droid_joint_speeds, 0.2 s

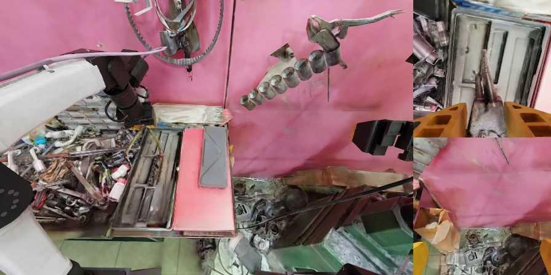R joints -18 52 64 -48 -14 -10, 273 -356 302, 82 -1 -58, -1 -100 -1, 94. L joints -15 112 104 -69 -3 -24, 411 211 157, 23 0 -97, 16 -99 4, 30. Camera 57 1 557, 61 1 -79, 1 -100 -1

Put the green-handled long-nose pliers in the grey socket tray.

[0.00, 0.00, 0.00, 0.00, 0.00, 0.00, 0.00, -0.10, 0.39, 0.12, 0.52, 0.05, 0.10, 1.00]
